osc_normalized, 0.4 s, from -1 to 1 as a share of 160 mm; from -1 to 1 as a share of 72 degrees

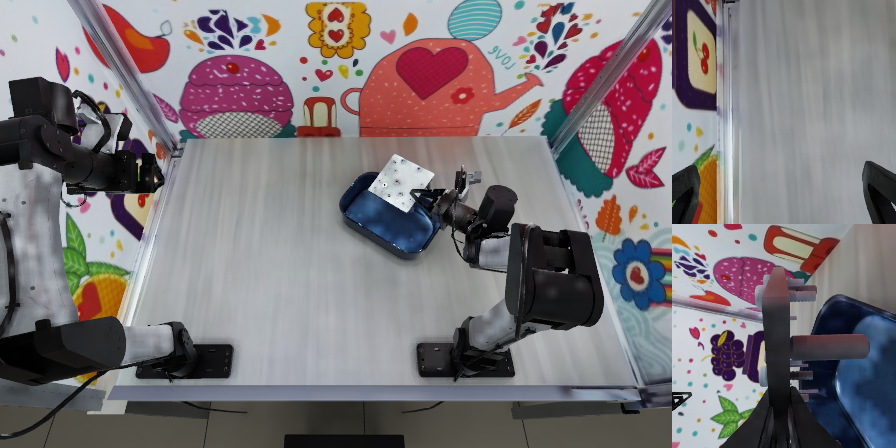R 343 -213 139, 63 76 -14, 13 -28 -95, 9. L 268 342 307, 46 -1 -89, 0 -100 1, 98. Camera -127 -36 838, 49 1 -87, 0 -100 -1

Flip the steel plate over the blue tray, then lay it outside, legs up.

[0.014, -0.013, -0.025, -0.313, -0.399, 0.077, 1.00, 0.000, 0.000, 0.000, 0.000, 0.000, 0.000, -1.00]
